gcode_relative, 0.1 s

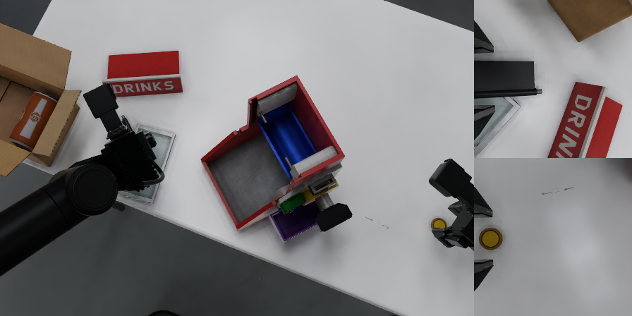R 512 -220 53, 5 21 -98, 97 -24 0, 48. L 394 378 26, 25 32 -91, 80 -60 1, 60. Camera 217 66 1075, 23 11 -97, 42 -91 0

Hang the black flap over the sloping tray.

T1 G91 G1 X0.0 Y0.0 Z0.0 A0.0 B0.0 C0.0 S47.4
T2 G91 G1 X0.6 Y0.0 Z-0.2 A0.4 B-0.1 C0.1 S47.1
